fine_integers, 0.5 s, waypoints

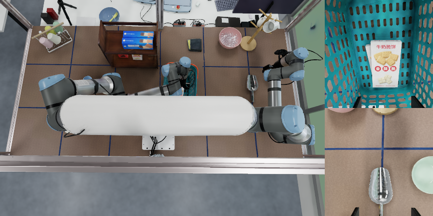R 445 -833 237, 2 13 -99, 0 -99 -13, 87. L 316 -156 156, -35 6 -94, -16 -99 0, 87. Camera -152 -17 1611, 22 -1 -98, 0 -100 1
44457,-83293,23727,-30137,-46,-376,8737,31644,-15624,15634,-30522,2387,5518,8714

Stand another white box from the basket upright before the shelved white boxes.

44461,-83292,23730,-30137,-47,-377,8736,30980,-16121,4444,-30431,2386,6028,8736
